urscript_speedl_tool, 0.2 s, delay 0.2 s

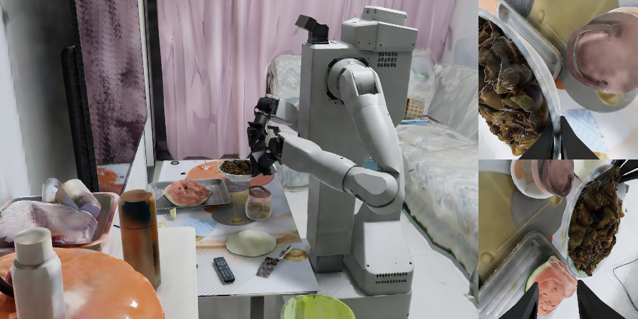R 56 641 1923, -30 73 -61, -32 -68 -66, 33. L 57 694 1726, -44 75 49, 47 66 -59, 6. Camera 887, 0 34 94, 100 0 0

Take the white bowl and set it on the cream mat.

speedl(in_tool([-0.005, -0.004, -0.028, 0.04, -0.01, 0.01]), a=5) # right
rq_move(127) # right
speedl(in_tool([-0.067, 0.097, -0.077, -0.01, -0.13, -0.16]), a=5) # left
rq_move(255) # left
